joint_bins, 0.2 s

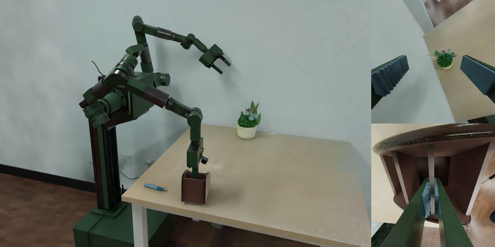R joints 34 67 -66 -70 143 63 6, 540 -446 115, 0 1 -100, 15 -99 -1, 6. L joints 89 -110 -62 -118 -64 -37 -86, 455 370 431, 78 1 -63, -31 -86 -40, 86. Camera 946 -1674 827, -32 88 -34, 94 34 0

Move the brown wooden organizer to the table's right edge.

127 128 128 128 128 127 128 0 128 128 128 128 128 128 128 254
